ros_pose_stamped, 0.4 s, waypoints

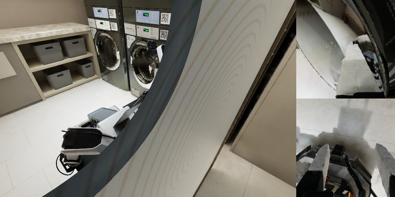R 270 -106 458, 23 22 -95, 14 -97 -19, 60. L -368 653 754, -56 78 -27, 78 61 15, 0. Camera 537 -355 1182, -56 59 -59, 72 69 0
right_pose: {position: {x: 0.2696, y: -0.1056, z: 0.4576}, orientation: {x: -0.985, y: -0.059, z: -0.125, w: 0.104}}
right_gripper: {position: 0.0597}
left_pose: {position: {x: -0.3675, y: 0.6527, z: 0.7537}, orientation: {x: -0.308, y: -0.735, z: -0.316, w: 0.514}}
left_gripper: {position: 0.0000}

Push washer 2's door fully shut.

right_pose: {position: {x: 0.2694, y: -0.1056, z: 0.4576}, orientation: {x: -0.985, y: -0.060, z: -0.125, w: 0.104}}
right_gripper: {position: 0.0601}
left_pose: {position: {x: -0.3574, y: 0.7050, z: 0.7425}, orientation: {x: -0.319, y: -0.697, z: -0.395, w: 0.506}}
